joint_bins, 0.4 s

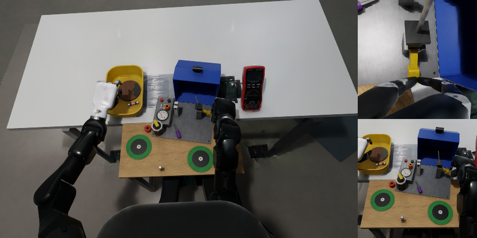R joints -42 11 -15 2 -101 11 55, 531 -115 56, 25 29 -92, 95 -24 18, 0, tips -6 97 165, -6 127 173, -16 96 119, -34 97 119, -51 98 109. L joints -50 41 -48 30 39 10 23, 636 249 98, 73 -20 -66, 63 -18 75, 26, tips -14 94 170, -15 145 177, 1 103 121, 22 107 121, 38 109 117. Camera 154 -11 853, 40 3 -91, -2 -100 -5

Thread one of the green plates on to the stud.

128 128 128 128 128 128 128 0 128 128 128 128 128 128 128 128 128 128 128 128 128 128 128 140 143 142 66 145 132 96 86 128 128 128 128 128 128 128 128 128 128 128 128 128 128 128
